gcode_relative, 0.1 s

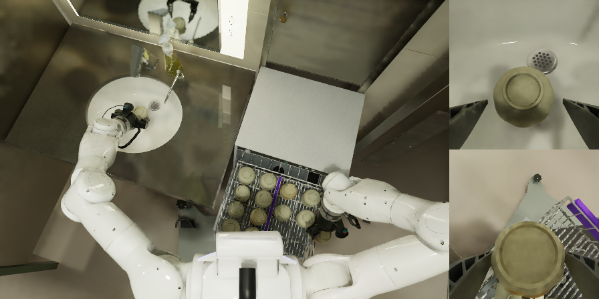R 143 -303 -25, -39 -3 -92, -50 85 18, 65. L 614 447 -66, 60 -11 -79, -28 -96 -8, 85. Camera 80 46 1135, 31 2 -95, 3 -100 -1

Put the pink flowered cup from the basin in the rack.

T1 G91 G1 X0.0 Y0.0 Z0.0 A0.0 B0.0 C0.0 S53.6
T2 G91 G1 X3.0 Y-0.1 Z-3.8 A0.0 B0.0 C0.0 S85.2
